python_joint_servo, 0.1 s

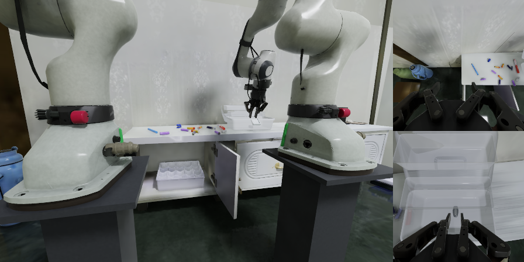R joints 2 8 -4 -153 51 181 -48, 476 -400 410, 35 -5 -93, -11 -99 1, 30. L joints 5 -65 6 -162 2 125 7, 346 364 721, 48 1 -88, 1 -100 0, 88. Camera -405 121 498, 96 -19 -19, -19 -98 0
right.servo_j([0.026, 0.136, -0.072, -2.669, 0.898, 3.164, -0.842])
right.gripper.move(0.030)
left.servo_j([0.085, -1.134, 0.104, -2.830, 0.043, 2.182, 0.122])
left.gripper.move(0.088)

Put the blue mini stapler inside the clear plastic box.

right.servo_j([0.115, -0.010, -0.173, -2.783, 0.560, 3.128, -0.490])
